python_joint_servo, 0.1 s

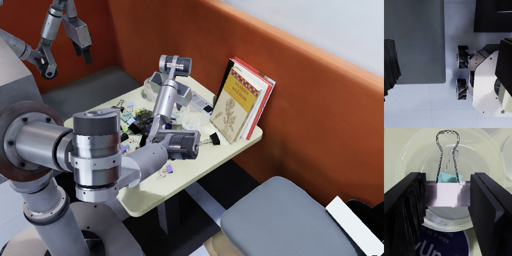R joints 158 -103 -94 -49 15 82 18, 502 20 82, 33 29 -90, 38 -91 -15, 31. L joints 48 90 -102 -112 -17 148 -26, 346 438 157, 2 -2 -100, -1 -100 2, 72. Camera -107 -822 939, 46 56 -69, 77 -64 -1
right.servo_j([2.754, -1.796, -1.645, -0.862, 0.263, 1.433, 0.310])
right.gripper.move(0.031)
left.servo_j([0.829, 1.579, -1.780, -1.957, -0.305, 2.585, -0.458])
left.gripper.move(0.072)

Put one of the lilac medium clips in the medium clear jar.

right.servo_j([2.759, -1.799, -1.647, -0.809, 0.269, 1.387, 0.290])
right.gripper.move(0.024)
